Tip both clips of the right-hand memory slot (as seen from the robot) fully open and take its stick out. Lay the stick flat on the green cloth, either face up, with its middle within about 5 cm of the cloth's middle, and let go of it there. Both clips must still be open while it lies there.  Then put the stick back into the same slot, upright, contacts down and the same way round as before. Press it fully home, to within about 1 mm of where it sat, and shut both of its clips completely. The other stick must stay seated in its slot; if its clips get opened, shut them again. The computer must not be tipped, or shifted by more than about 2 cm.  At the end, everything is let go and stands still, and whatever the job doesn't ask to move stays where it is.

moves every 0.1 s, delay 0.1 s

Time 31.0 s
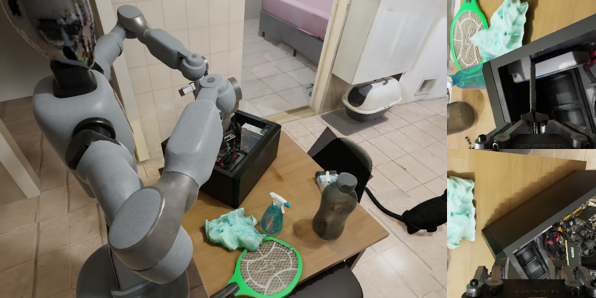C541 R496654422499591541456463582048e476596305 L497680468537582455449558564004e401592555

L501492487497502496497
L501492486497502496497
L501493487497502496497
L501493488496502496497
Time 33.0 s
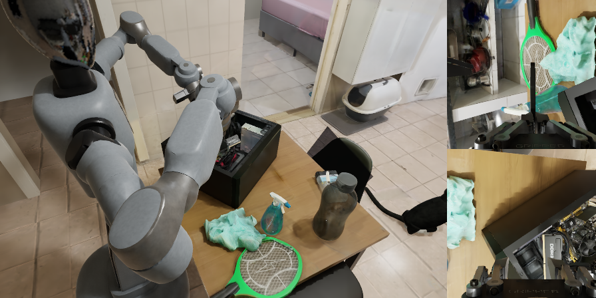C541 R496654422499591541456463582048e476596305 L499666443546557431478582553004e402598556

L501492486496503496497
L502492487497502496497
L501493487497502496497
L501493488497502497497
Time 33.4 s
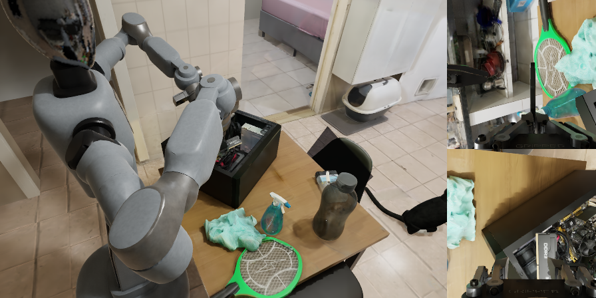C541 R496654422499591541456463582048e476596305 L500663437546550427485586550004e403600556

L501496492498502498497
L502495493498501498497
L502496493498501498497
L502495492498502497497
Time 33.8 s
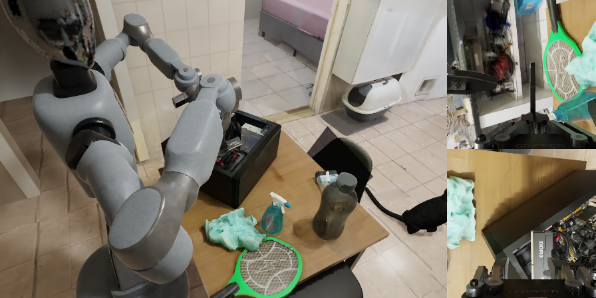C541 R496654422499591541456463582048e476596305 L500661434546547424489587547004e405601555

L502495493498502498497
L502496494498501498497
L502496494
L501497495499501498497
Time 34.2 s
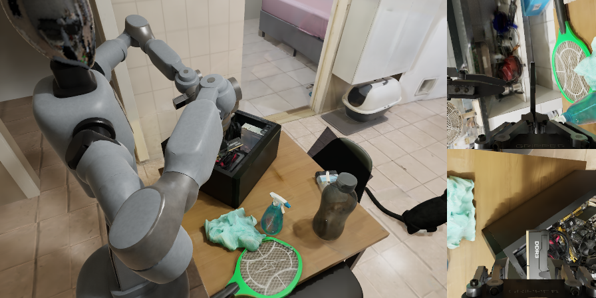C541 R496654422499591541456463582048e476596305 L500659431546543422492589545004e406601555

L500496494
L501497495499501499497
L501496495498501499497
L501497496
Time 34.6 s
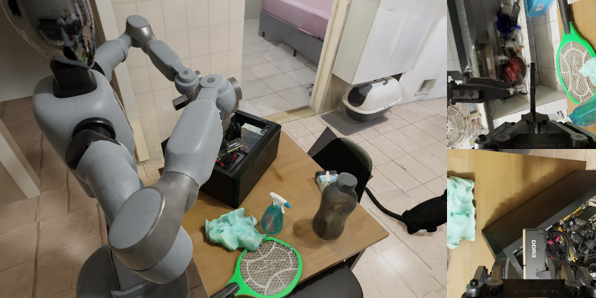C541 R496654422499591541456463582048e476596305 L500658429545541421495590544004e407602555

L502497496499501498497
L502496496
L502497496499500499497
L502497496499500499497
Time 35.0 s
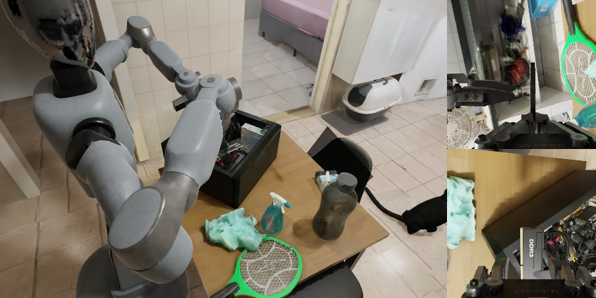C541 R496654422499591541456463582048e476596305 L500657427545539420497590543004e408602554

L501497495498501498497
L501497496
L502498498
L502498499
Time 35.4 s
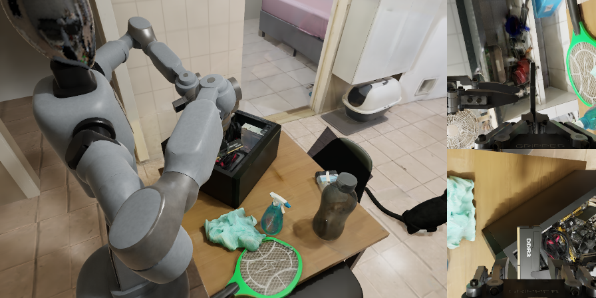C541 R496654422499591541456463582048e476596305 L500657426545537419499591541004e409603554

L502499500
L502499500
L502499500
L502499500
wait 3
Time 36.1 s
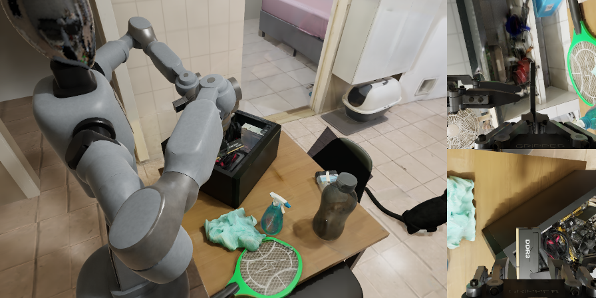C541 R496654422499591541456463582048e476596305 L500656426545537419499591541004e409603554

hold
R500502501
R500504502
R500505503
R500506503
R500506503
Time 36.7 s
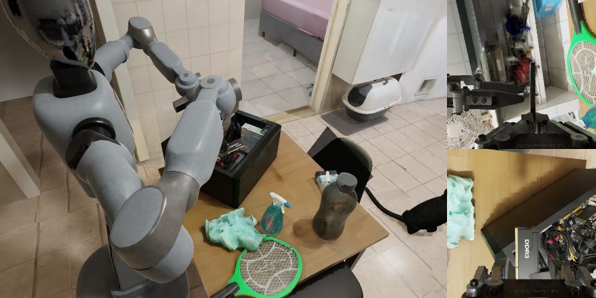C541 R496655423499591542456462581048e476596306 L500656426545537419499591541004e409603554

R500506502
R499506502499499500500
R499506503
R500506503
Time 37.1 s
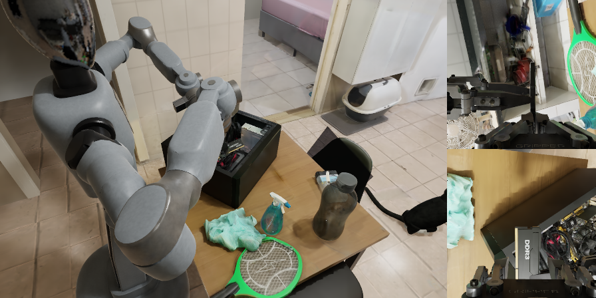C541 R496657424499591541455463581048e477596306 L500656426545537419499591541004e409603554

R500504502
R500502500
hold
hold
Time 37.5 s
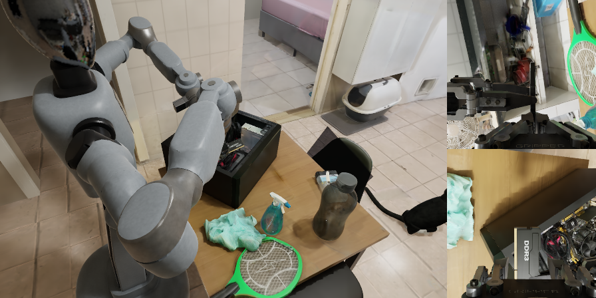C541 R496658425499591541455463581048e478595307 L500656426545537419499591541004e409603554

R500501500500500500460
R500501500500500500460
R500500500500500500463
R499500500500500500468
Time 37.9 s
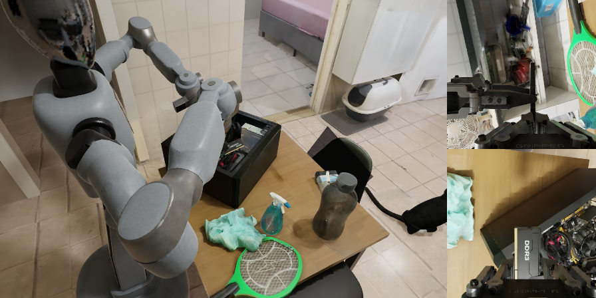C541 R496658425499591541455463581033e478595307 L500656426545537419499591541004e409603554

R499500500500500500468
R499500500500500500468
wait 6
L500500500500500500523
L500500500500500500523
L500500500500500500518
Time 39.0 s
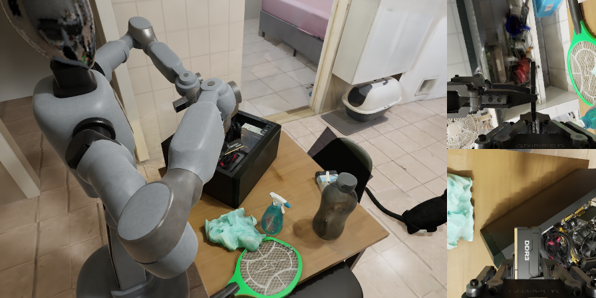C541 R496658425499591541455463581033e478596307 L500656426545537419499591541014e409603554

R502500500 L500500500500500500505
R502500500
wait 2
L494491512
L489482524
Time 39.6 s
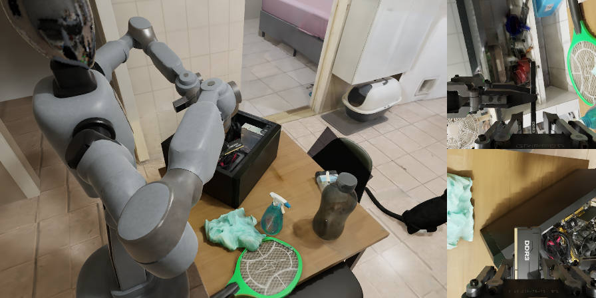C541 R496658425499591541455463581033e478596307 L500656426545537419499591541025e407603555

L490473539502500496500
L491470546503501492500
L494467552504500491500
L494468551504500491500
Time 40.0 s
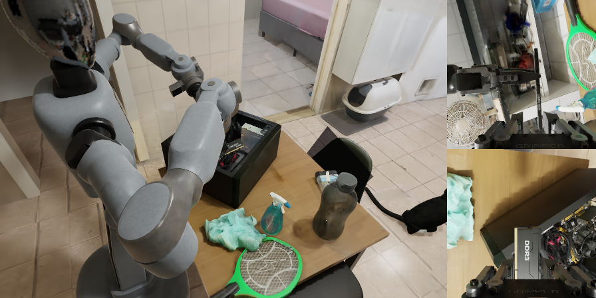C541 R496658425499591541455463581033e478596307 L496645442547536419505590543025e391601559

L498480531503499494500
L500494510
L498502498
L499501499
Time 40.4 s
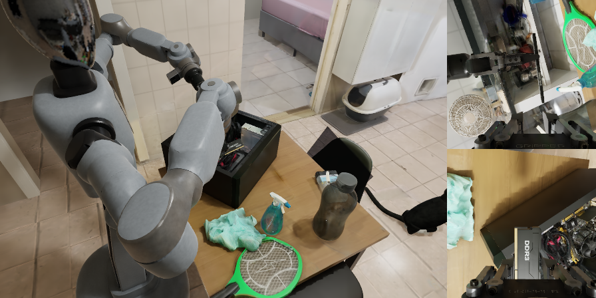C541 R496658425499591541455463581033e478596307 L495638453550535421511588546025e380602560

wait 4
R503507498498501500490e503500502
R512527492493502501490e510500508
R520554483487504502490e519502516
R523579473481505504490e526508522
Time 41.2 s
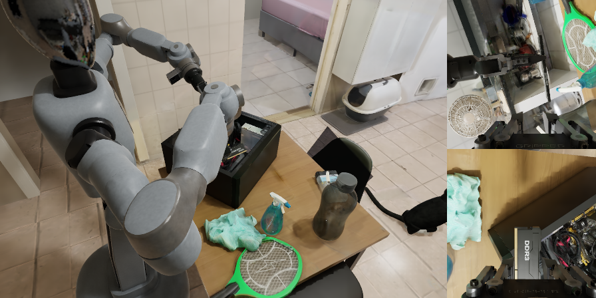C541 R500665423500594535457468584033e481596310 L495638453550535421511588546025e380602560

R518595464478504504490e531514527
R511602457476502504490e532521529
R500599454477499503490e529527529
R494588456479497502490e524529527
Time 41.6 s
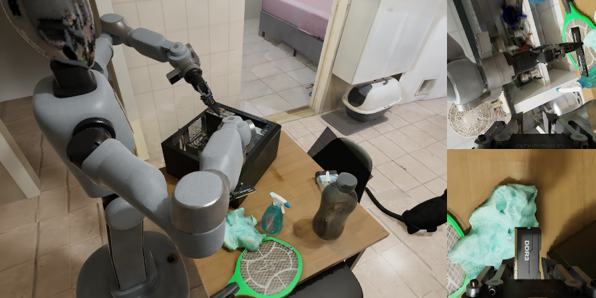C541 R508702408499600505461495592033e491602319 L495638453550535421511588546025e380602560

R489569464484497503490e518526522
R491542477490498502490e511517514
R496517491496499501490e504507505
R499503499
